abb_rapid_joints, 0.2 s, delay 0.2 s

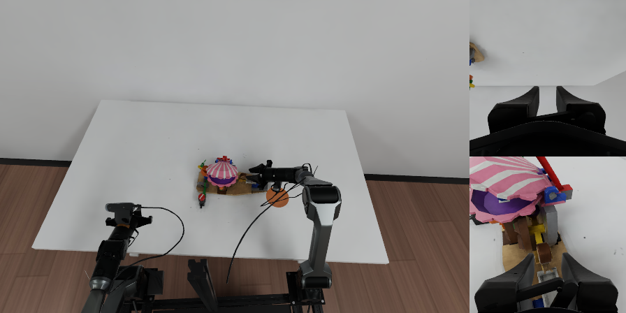R joints 2 121 -66 85 57 49, 422 -113 87, 29 82 -50, 94 -34 -1, 31. L joints -2 34 -15 6 21 -6, 215 314 175, 80 7 -59, -7 100 2, 20. Camera -156 -22 1053, 57 -2 -82, 1 -100 3
T_ROB_R: MoveAbsJ [1.6,120.7,-66.0,85.4,57.0,49.1], vmax, fine, tool0;
T_ROB_R: g_MoveTo 31.0;
T_ROB_L: MoveAbsJ [-2.0,34.4,-14.6,5.8,21.5,-6.0], vmax, fine, tool0;
T_ROB_L: g_MoveTo 19.7;

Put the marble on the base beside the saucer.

T_ROB_R: MoveAbsJ [-3.3,115.0,-65.4,79.1,61.0,54.3], vmax, fine, tool0;
T_ROB_R: g_MoveTo 30.8;
T_ROB_L: g_MoveTo 20.7;
